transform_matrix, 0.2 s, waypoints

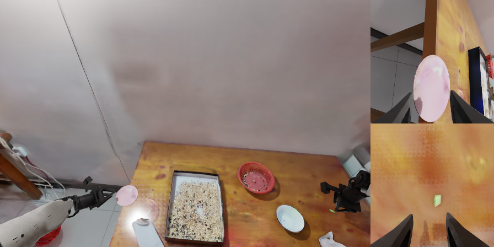R 512 -630 69, 1 2 -100, 89 -46 0, 37. L 587 411 36, 54 -70 -47, -2 -56 83, 41. Base. Camera 155 60 888, 74 -1 -67, -1 -100 1
right matrix: 0.455 0.890 0.012 0.512 0.890 -0.455 0.015 -0.630 0.019 0.004 -1.000 0.069; gripper: 0.037
left matrix: 0.839 -0.016 0.544 0.587 0.442 -0.564 -0.698 0.411 0.318 0.826 -0.466 0.036; gripper: 0.041
base: 0.000 0.000 0.000

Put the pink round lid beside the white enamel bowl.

right matrix: 0.435 0.900 0.008 0.516 0.900 -0.435 0.013 -0.638 0.015 0.002 -1.000 0.066
left matrix: 0.827 -0.028 0.562 0.587 0.465 -0.528 -0.711 0.417 0.317 0.849 -0.424 0.033; gripper: 0.043
